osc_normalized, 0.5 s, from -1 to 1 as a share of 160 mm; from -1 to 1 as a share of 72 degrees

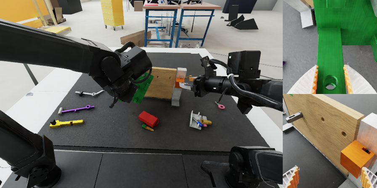R 301 -181 196, 72 56 -41, 62 -79 0, 60. L 261 80 166, 62 7 -78, -31 -89 -32, 24. Camera -123 -2 487, 76 2 -65, 2 -100 0

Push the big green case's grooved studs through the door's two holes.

[0.001, 0.001, 0.002, 0.001, -0.002, 0.001, -0.33, 0.008, -0.580, -0.348, -0.187, -0.139, 0.018, 0.84]
